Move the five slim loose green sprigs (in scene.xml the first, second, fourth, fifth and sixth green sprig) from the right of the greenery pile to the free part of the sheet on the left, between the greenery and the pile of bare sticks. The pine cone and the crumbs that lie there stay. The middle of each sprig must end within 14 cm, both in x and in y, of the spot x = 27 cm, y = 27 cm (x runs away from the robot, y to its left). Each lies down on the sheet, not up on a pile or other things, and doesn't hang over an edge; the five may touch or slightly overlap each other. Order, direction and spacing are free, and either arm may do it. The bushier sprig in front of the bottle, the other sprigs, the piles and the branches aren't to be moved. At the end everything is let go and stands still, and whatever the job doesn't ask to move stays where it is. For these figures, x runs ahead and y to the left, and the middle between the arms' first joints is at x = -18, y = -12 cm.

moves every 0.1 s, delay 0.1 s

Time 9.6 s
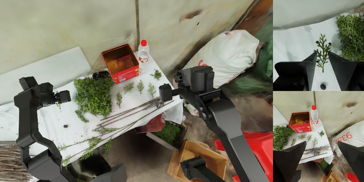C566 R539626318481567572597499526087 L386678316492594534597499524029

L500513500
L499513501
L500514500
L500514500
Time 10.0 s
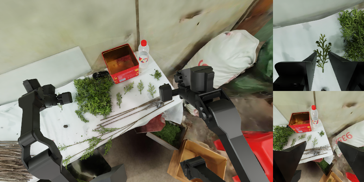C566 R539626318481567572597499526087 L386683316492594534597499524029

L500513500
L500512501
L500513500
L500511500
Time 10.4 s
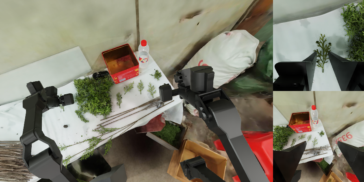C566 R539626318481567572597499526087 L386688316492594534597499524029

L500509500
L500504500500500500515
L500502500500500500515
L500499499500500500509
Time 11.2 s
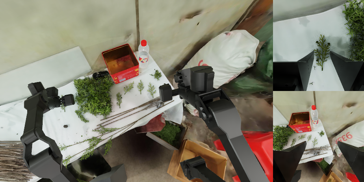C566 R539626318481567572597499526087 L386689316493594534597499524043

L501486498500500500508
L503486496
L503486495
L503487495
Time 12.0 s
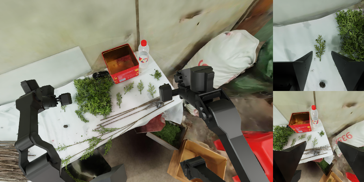C566 R539626318481567572597499526087 L388678313492594534597499524052

L504488493
L503488494
L503488494
L503493496
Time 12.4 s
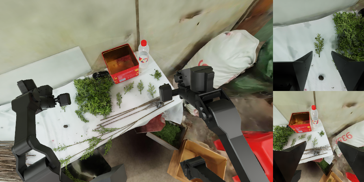C566 R539626318481567572597499526087 L389673311492594534597499524052

L501498498
hold
hold
hold
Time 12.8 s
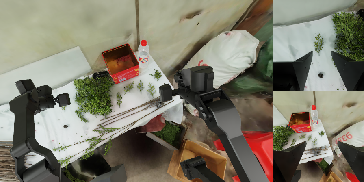C566 R539626318481567572597499526087 L390672310492594534597499525052

hold
L506501503
L523502512498501500500
L546502521495502500500
L568501528493502501500
L584501527493502502500
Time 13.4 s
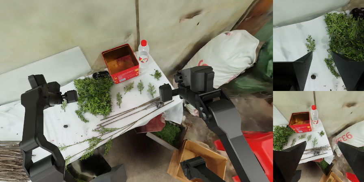C566 R539626318481567572597499526087 L402672316493595531597500523052

L595501523493503503500
L600500516493503505500
L600499508495503506500
L591498500497502507500
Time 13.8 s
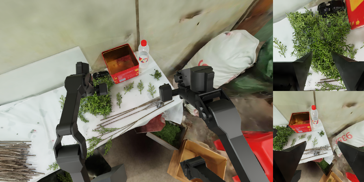C566 R539626318481567572597499526087 L440673325489597521598507518052

L579497495498502506500
L559498493499502505500
L535498494500501503500
L513499497
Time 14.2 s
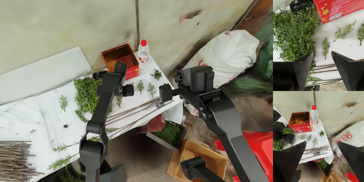C566 R539626318481567572597499526087 L469672323482596519598516514052

hold
hold
hold
hold
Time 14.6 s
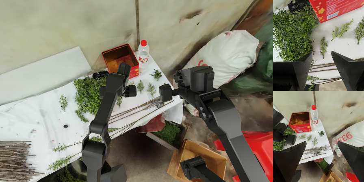C566 R539626318481567572597499526087 L471672323481596519598517514052

hold
L500505501
L499511501498500500500
L500514501
L500514501498500500500
L500514501498500500500
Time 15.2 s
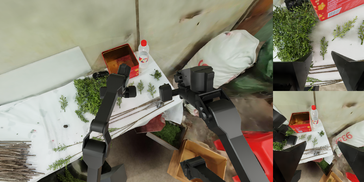C566 R539626318481567572597499526087 L471676323481597517598517514052

L500514501498500500500
L499514501498500500500
L500514501498500500500
L500514501497500500500
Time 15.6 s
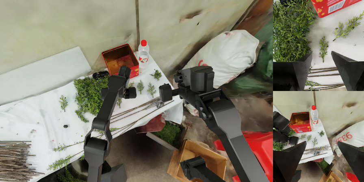C566 R539626318481567572597499526087 L470682323481597515597517514052

L499514501
L500513501498500500500
L500515500
L500512500
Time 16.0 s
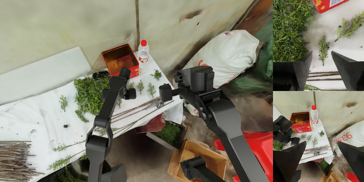C566 R539626318481567572597499526087 L470687323480597511597518514052

L500510500
L501508500
L500505501
L500503501499500499495
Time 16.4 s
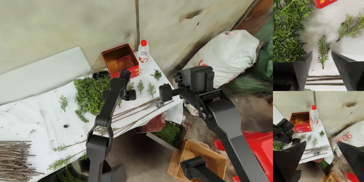C566 R539626318481567572597499526087 L470691323480597511597518514052

L500502500499500499495
L501501500500500500492
L500501499500500501492
L500501500500500500495
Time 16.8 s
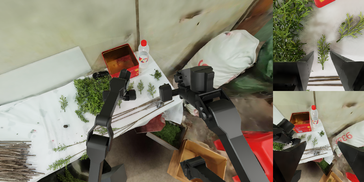C566 R539626318481567572597499526087 L470691323481598510598517514039

L500500500500500500492
L501500500500500500492
L500500500500500500492
L499497500500500500492
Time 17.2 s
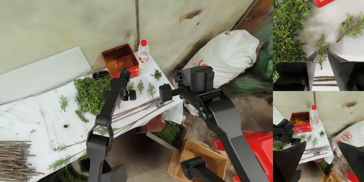C566 R539626318481567572597499526087 L470691323481598510598517514027

L499494500500500500495
L500491500501500500492
L500488500501500500495
L500486500502500500495
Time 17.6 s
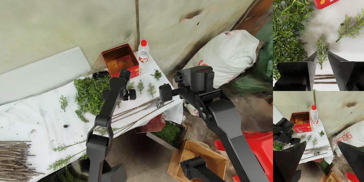C566 R539626318481567572597499526087 L470689323481598511598517514025

L500485500503500500506
L500486500503501501500
L500487500503501501500
L500487500
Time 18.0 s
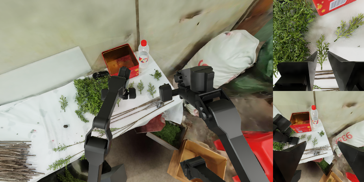C566 R539626318481567572597499526087 L470684324481597514598517514025

L501487500502500500500
L500486500503500500500
L500487500503500500500
L500487500503500501500
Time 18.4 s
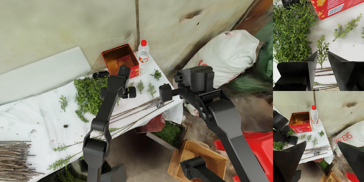C566 R539626318481567572597499526087 L470679324481597517598517514025

L500486500503501501500
L500486500503501500500
L500487500503500500500
L500487500
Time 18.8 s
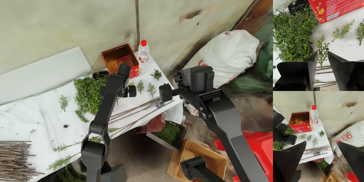C566 R539626318481567572597499526087 L470673324480596521598517513025

L500486500502500500500
L500485500503501500500
L500487500503501501500
L500492500
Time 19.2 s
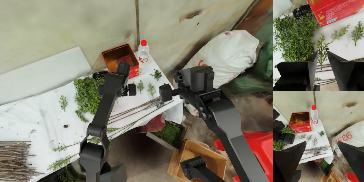C566 R539626318481567572597499526087 L470668324480595525598517514025

L500497500
hold
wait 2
L493500500500499500500
L472503501499496500500
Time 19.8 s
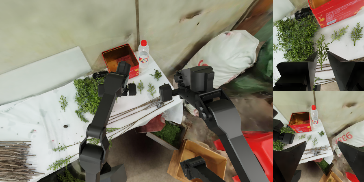C566 R539626318481567572597499526087 L470667324479594526597518514025

L445506500498491500500
L418509495496487500500
L401511486495484500500
L392512475495483499500
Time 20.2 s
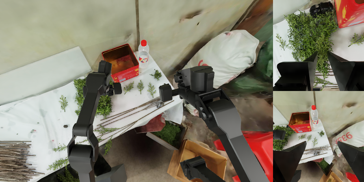C566 R539626318481567572597499526087 L446669322476595519595518526025

L390513463495482498500
L394514452495481498500
L402513444496482498500
L417511442497484497500
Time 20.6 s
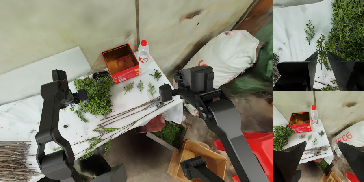C566 R539626318481567572597499526087 L402674306475597506585519548025

L434510445497486497500
L453508455498489498500
L474505472499494499500
L491502489
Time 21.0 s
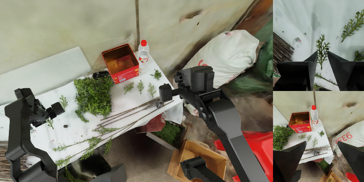C566 R539626318481567572597499526087 L378678285478598499576518563025

hold
hold
hold
hold
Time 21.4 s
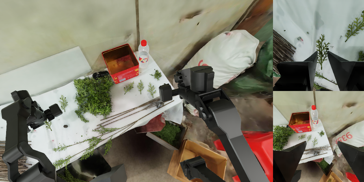C566 R539626318481567572597499526087 L377678284479598499576517563025

hold
L500505500
L499509500
L500512501
L500513500
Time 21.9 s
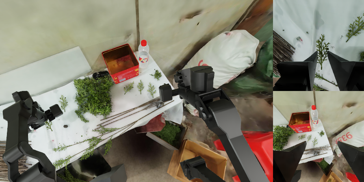C566 R539626318481567572597499526087 L377680284478598499576517563025

L501513500
L500512500
L500513500
L500513501
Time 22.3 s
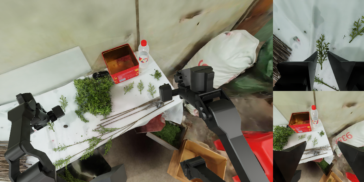C566 R539626318481567572597499526087 L377685284478598499576517563025

L500513500
L500512500
L500510500
L500508500
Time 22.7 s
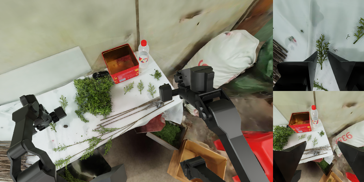C566 R539626318481567572597499526087 L377689284479598499576517563025

L500505500500500500515
L500502500500500500515
L500498500500500500509
L500495500
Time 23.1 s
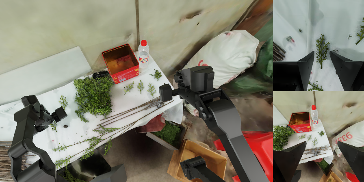C566 R539626318481567572597499526087 L377691284479598499576517563041

L500491500
L500488500
L500486500500500500529
L500487500500500500529
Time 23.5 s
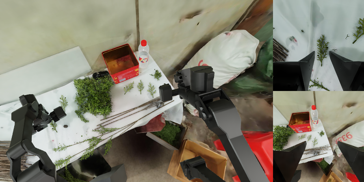C566 R539626318481567572597499526087 L377687284479598499576517563046

L500488500500500500516
L500487500
L500487500
L501487500
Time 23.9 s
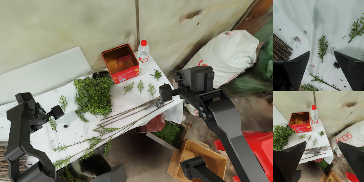C566 R539626318481567572597499526087 L377682284479598499576517563068

L500487500
L501488500
L500487500
L500487501
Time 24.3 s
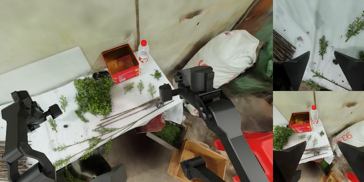C566 R539626318481567572597499526087 L377678284479598499576517563068

L500492501
L500497500
L500500500
hold
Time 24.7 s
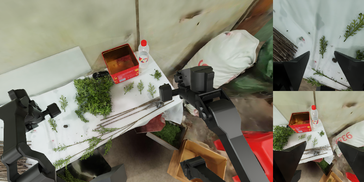C566 R539626318481567572597499526087 L377675284479598499576517563068

hold
L505500507501502500500
L518499524503507501500
L537498547507513501500
L559496567510520501500
L581495577512525500500
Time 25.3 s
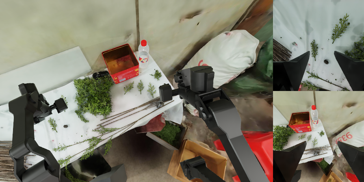C566 R539626318481567572597499526087 L387674296478597507583515554068

L601493579514528500500
L619491573514530498500
L630489561514531497500
L633488546514530496500
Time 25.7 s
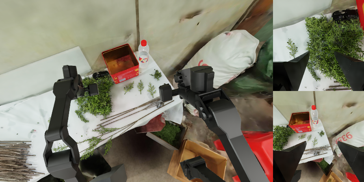C566 R539626318481567572597499526087 L428672327487594533598507520068

L627488530512528495500
L611490515510524495500
L586491506507518496500
L552495501504511498500
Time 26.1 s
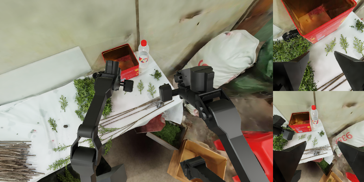C566 R539626318481567572597499526087 L476667338507587548599500485068

L520497501502504499500
L503500500
hold
hold
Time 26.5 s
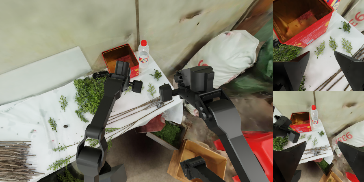C566 R539626318481567572597499526087 L485667339512586550598499478068

hold
hold
L500505502
L501511503
L501514504501501500500
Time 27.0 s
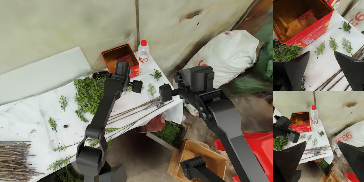C566 R539626318481567572597499526087 L485667339512586550598499478068

L501515504
L501515504
L501515504501501499500
L501514503
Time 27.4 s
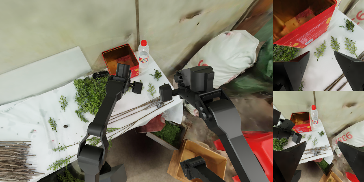C566 R539626318481567572597499526087 L485673340512585551597500478068

L501514503
L502514504
L502515504501501500500
L502515503
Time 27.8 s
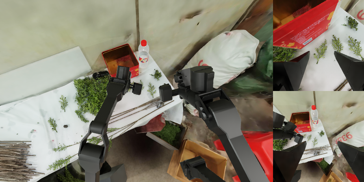C566 R539626318481567572597499526087 L485679342513585551597499477068

L502515503
L501515503500501500500
L501515503
L501515502501501500500
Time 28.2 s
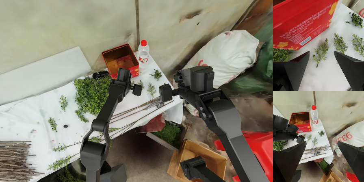C566 R539626318481567572597499526087 L486684343513584552597499476068

L500515501
L500514500
L501511500
L501508500
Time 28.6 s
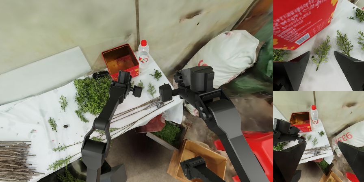C566 R539626318481567572597499526087 L486689343514584553597499476068

L501505500
L500504499500501500495
L500502500500501500495
L500502499500501500492
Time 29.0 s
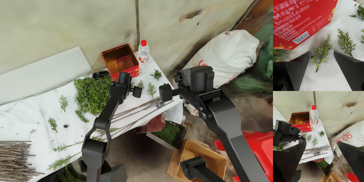C566 R539626318481567572597499526087 L486691343514584553597499475063

L500501500500500500492
L500501500500500500495
L501500500500500500492
L501501500500500500492
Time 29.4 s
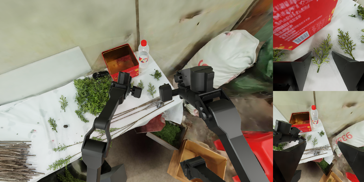C566 R539626318481567572597499526087 L486691343514584553597499475051

L500500500500500500492
L500500500500500500492
L500501500499500500492
L500497500500500500492
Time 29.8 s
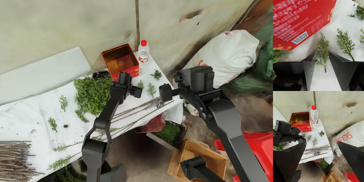C566 R539626318481567572597499526087 L486691343515584553597499474034

L500494500500500500492
L499490499500500500492
L499486499500500500492
L499484498500500500495
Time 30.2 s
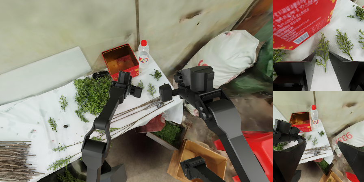C566 R539626318481567572597499526087 L486689343515584552597499474031

L500485496500500500495
L499487493500500500506
L498487492
L498489491
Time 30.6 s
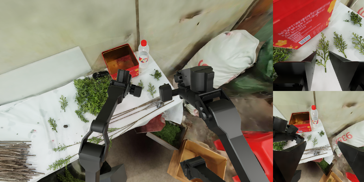C566 R539626318481567572597499526087 L486684341515584552597499475031

L498489491
L498489490
L497490490
L497490490
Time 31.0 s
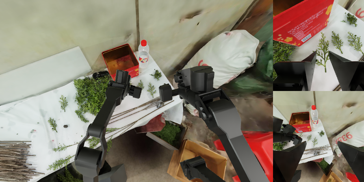C566 R539626318481567572597499526087 L485679338515584552597499475031

L498489490
L498489490
L498489490
L498489490
